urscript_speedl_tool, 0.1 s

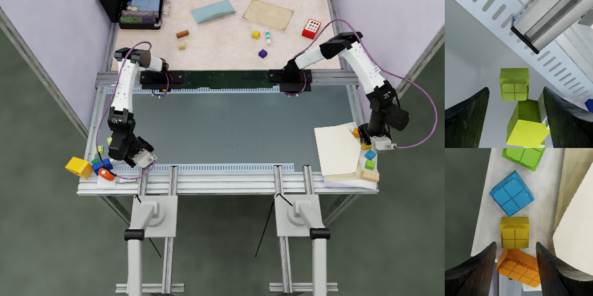R 590 1258 668, 8 92 -38, -100 6 -7, 44. L -360 1286 618, 17 97 -17, -70 0 -71, 61. Camera 1318, 0 89 45, 100 1 0

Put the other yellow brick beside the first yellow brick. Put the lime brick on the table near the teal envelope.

speedl(in_tool([-0.001, 0.002, 0.016, -0.02, -0.03, -0.04]), a=5) # right
rq_move(129) # right
speedl(in_tool([-0.014, -0.007, 0.029, 0.05, -0.02, 0.01]), a=5) # left
rq_move(81) # left
